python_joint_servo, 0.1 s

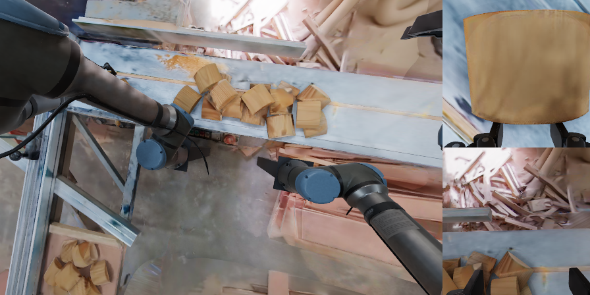R joints -73 -55 -112 -78 84 15, 377 -358 508, 45 1 -89, 0 -100 -1, 87. L joints -23 -106 -123 -40 89 200, 314 688 116, 0 -1 -100, -73 69 0, 51. Camera 75 -2 857, 0 9 -100, 17 -98 -9
right.servo_j([-1.282, -0.966, -1.955, -1.357, 1.470, 0.262])
right.gripper.move(0.087)
left.servo_j([-0.403, -1.858, -2.138, -0.704, 1.552, 3.494])
left.gripper.move(0.051)

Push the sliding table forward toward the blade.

right.gripper.move(0.088)
left.servo_j([-0.394, -1.822, -2.188, -0.687, 1.543, 3.571])
